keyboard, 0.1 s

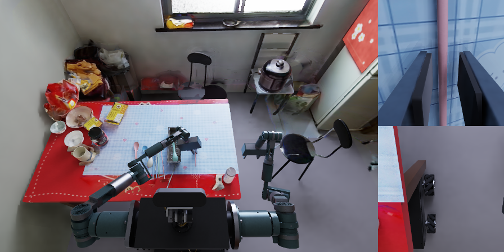R 374 1196 518, -2 100 1, 100 2 -1, 80. L 11 1301 604, 34 93 -11, 94 -34 0, 16. Camera 1320, -2 84 54, 100 2 0

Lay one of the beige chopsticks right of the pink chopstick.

L> r14 x1
